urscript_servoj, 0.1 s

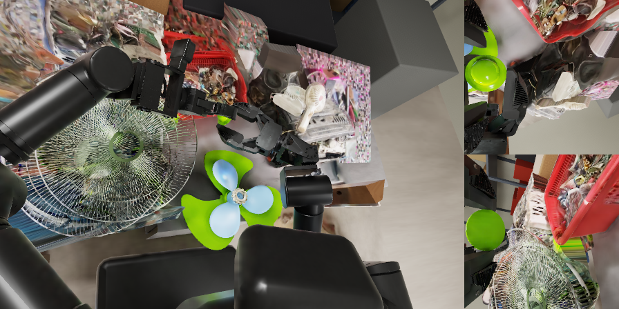R joints -3 -12 3 -134 -168 -43 -58, 473 -65 267, 58 75 -31, -81 55 -19, 53. L joints 99 142 102 -84 134 51 8, 473 -57 279, 5 -84 -54, -41 -51 76, 68. Camera 146 196 923, 29 -36 -88, -11 -93 35
servoj([-0.0453, -0.2140, 0.0580, -2.3442, -2.9406, -0.7450, -1.0126]) # right
rq_move(91) # right
servoj([1.7304, 2.4788, 1.7717, -1.4708, 2.3421, 0.8943, 0.1345]) # left
rq_move(43) # left

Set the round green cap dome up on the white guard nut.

rq_move(113) # right
servoj([1.7455, 2.5114, 1.7585, -1.4595, 2.3296, 0.8729, 0.1357]) # left
rq_move(44) # left
